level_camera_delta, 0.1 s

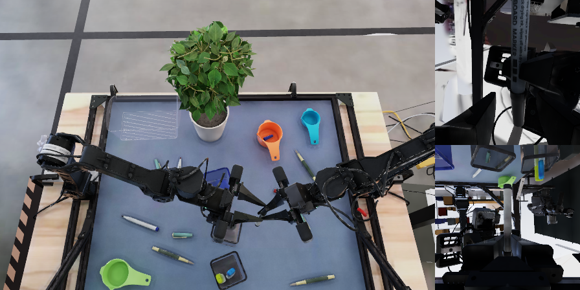R 118 776 164, -91 30 -30, 30 -6 -95, 11. L 104 750 168, 96 0 -28, 28 8 96, 33. Camera 1035, 1 91 41, 100 -1 0

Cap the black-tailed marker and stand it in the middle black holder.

R490509496512488493489 L470499506500501504502
